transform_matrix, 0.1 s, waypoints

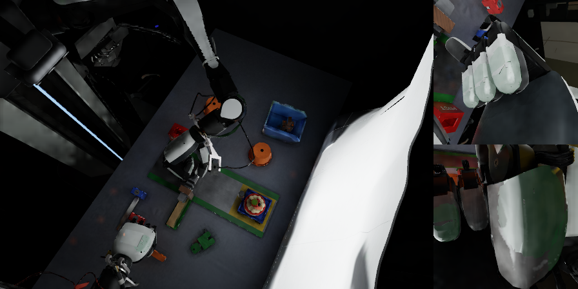R 359 -221 44, -50 -4 -87, 6 -100 1, 14, tips 34 91 71, 35 52 75, 22 75 8, 38 73 -4, 53 71 -16. L 415 21 132, 16 -16 -97, -72 -69 -1, 28, tips 27 -100 79, 26 -46 81, 19 -74 16, 35 -73 4, 52 -73 -8. Camera 571 -108 850, -18 32 -93, 87 49 0
right matrix: 0.864 0.061 -0.499 0.359 0.046 -0.998 -0.041 -0.221 -0.501 0.013 -0.865 0.044; gripper: 0.014; thumb: 0.034 0.091 0.071; index: 0.035 0.052 0.075; middle: 0.022 0.075 0.008; ring: 0.038 0.073 -0.004; little: 0.053 0.071 -0.016
left matrix: 0.671 -0.724 0.159 0.415 -0.706 -0.690 -0.160 0.021 0.226 -0.005 -0.974 0.132; gripper: 0.028; thumb: 0.027 -0.100 0.079; index: 0.026 -0.046 0.081; middle: 0.019 -0.074 0.016; ring: 0.035 -0.073 0.004; little: 0.052 -0.073 -0.008

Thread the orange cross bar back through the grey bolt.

right matrix: 0.867 0.054 -0.495 0.323 0.043 -0.999 -0.032 -0.128 -0.496 0.007 -0.868 0.076; gripper: 0.000; thumb: 0.034 0.092 0.071
left matrix: 0.972 -0.197 0.126 0.472 -0.197 -0.980 -0.012 0.129 0.125 -0.014 -0.992 0.159; gripper: 0.034; index: 0.026 -0.047 0.080
